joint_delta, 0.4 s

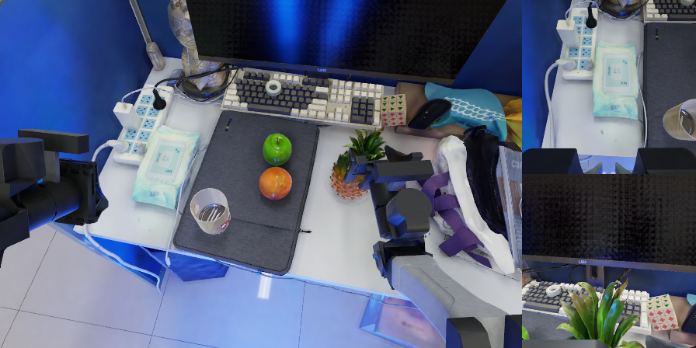R joints 14 122 68 57 -1 0, 581 -156 148, 97 25 6, 25 -97 0, 74. L joints 5 78 75 -46 2 2, 337 331 206, 65 2 -76, 5 -100 1, 14. Camera 159 -20 763, 47 12 -88, 20 -98 -2

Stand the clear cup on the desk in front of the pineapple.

R496293378337486494499 L500500500500500500499
